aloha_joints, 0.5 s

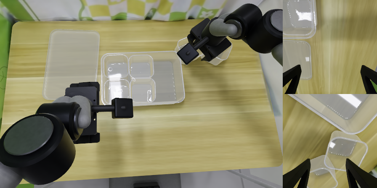R joints -37 41 -43 -98 -36 0 -85, 490 -150 122, -1 2 -100, 82 57 0, 52. L joints -54 73 -75 -143 -6 59 -58, 296 178 172, -2 0 -100, -100 -1 2, 89. Camera 254 71 623, 20 -6 -98, -5 -100 5
[-0.945, 1.281, -1.308, -2.487, -0.108, 1.032, -1.010, 0.99, -0.653, 0.718, -0.746, -1.703, -0.623, -0.003, -1.477, 0.58]

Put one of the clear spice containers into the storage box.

[-0.945, 1.280, -1.303, -2.481, -0.108, 1.026, -1.014, 0.99, -0.710, 0.637, -0.780, -1.571, -0.623, 0.081, -1.449, 0.53]
